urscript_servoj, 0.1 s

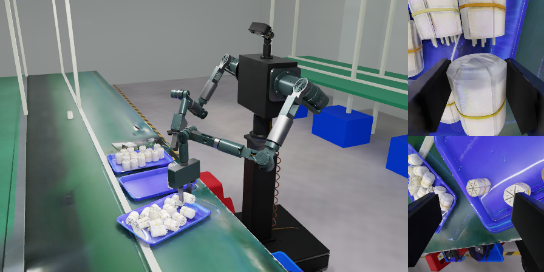R joints -59 87 54 -102 27 89 76, 483 -22 186, 38 43 -82, -40 -72 -56, 57. L joints -126 -77 142 -84 -36 98 15, 523 274 68, -1 -1 -100, -89 -45 2, 40. Camera 950 1675 884, -32 -88 -34, -94 35 0
servoj([-1.0317, 1.5177, 0.9509, -1.7727, 0.4644, 1.5492, 1.3280]) # right
rq_move(73) # right
servoj([-2.1977, -1.3409, 2.4741, -1.4671, -0.6339, 1.7116, 0.2608]) # left
rq_move(128) # left

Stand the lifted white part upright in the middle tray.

servoj([-1.1011, 1.4620, 0.9203, -1.8303, 0.4688, 1.3745, 1.2483]) # right
rq_move(72) # right
servoj([-2.2213, -1.3698, 2.4029, -1.5246, -0.6735, 1.7884, 0.0792]) # left
rq_move(164) # left
